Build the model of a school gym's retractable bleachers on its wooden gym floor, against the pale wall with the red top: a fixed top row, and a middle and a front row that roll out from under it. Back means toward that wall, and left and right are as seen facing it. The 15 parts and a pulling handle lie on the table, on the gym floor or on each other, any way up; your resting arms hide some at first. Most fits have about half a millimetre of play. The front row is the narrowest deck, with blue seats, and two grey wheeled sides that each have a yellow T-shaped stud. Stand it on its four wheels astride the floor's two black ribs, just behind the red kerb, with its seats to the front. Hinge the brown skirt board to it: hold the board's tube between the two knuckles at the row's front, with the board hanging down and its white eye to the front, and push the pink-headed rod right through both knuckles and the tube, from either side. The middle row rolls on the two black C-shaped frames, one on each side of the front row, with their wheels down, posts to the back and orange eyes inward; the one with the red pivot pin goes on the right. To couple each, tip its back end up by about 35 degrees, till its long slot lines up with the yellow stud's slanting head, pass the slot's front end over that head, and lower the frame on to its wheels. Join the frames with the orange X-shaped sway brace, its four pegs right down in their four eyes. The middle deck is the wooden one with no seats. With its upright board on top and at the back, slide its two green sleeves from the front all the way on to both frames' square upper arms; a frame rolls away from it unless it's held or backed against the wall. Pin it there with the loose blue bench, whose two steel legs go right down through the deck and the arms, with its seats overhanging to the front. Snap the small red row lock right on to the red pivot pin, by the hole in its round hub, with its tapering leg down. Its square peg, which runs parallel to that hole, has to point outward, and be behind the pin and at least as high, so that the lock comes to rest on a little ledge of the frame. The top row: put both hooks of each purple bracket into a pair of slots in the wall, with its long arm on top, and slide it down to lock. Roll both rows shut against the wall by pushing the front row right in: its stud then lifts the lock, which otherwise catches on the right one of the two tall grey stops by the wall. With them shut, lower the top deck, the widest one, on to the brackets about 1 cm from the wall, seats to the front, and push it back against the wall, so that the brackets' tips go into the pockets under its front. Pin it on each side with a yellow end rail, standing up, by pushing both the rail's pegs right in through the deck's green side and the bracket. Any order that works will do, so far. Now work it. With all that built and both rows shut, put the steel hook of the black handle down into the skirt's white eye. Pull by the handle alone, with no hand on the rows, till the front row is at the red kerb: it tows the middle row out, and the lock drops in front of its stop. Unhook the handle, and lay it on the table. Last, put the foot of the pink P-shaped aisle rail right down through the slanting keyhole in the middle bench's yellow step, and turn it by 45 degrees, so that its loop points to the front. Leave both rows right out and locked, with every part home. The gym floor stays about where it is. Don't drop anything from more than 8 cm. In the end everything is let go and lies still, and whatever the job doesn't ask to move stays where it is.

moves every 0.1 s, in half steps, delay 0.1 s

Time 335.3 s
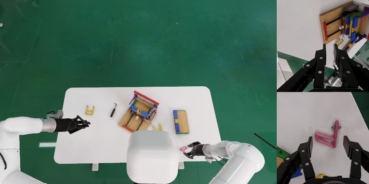C561 R589843317473595518445500416058e611694278 L431778343554579528552442563015e379695263

R509458507501528513500
R509462507500536516500
R507466508500538516500
R501470509499538517500
R500474512497536518500
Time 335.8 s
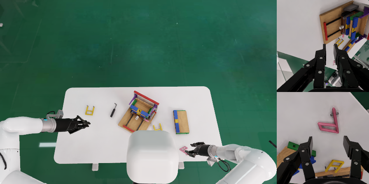C561 R590834319467591527424491436058e616689272 L431778343554579528552442563015e379695263

R497476514497536518500
R500478516499536517500
R497482514497536518500
R493482516497536518500
R490484518496534521495
